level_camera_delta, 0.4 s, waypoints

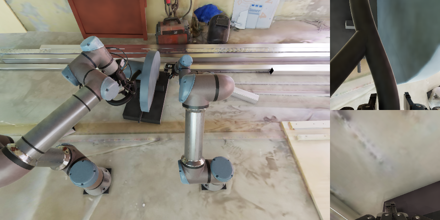R 57 1037 948, -27 88 39, -67 11 -73, 0. L -167 724 529, 38 92 -12, 90 -39 -19, 40. Camera 1084, 1 85 52, 100 -1 0

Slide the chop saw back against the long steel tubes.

R488500509499500504500 L514498498500494498499
